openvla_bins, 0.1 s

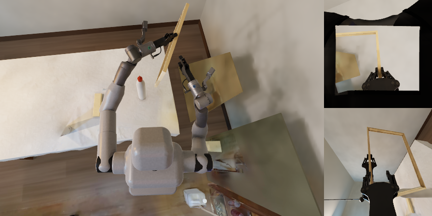R 101 -256 931, -44 -87 24, 3 25 97, 59. L 71 -391 922, 84 -48 23, 19 -13 -97, 12. Camera 1218, 6 -31 -95

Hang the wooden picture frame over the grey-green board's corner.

126 127 124 126 125 131 205 128 130 130 122 132 125 0
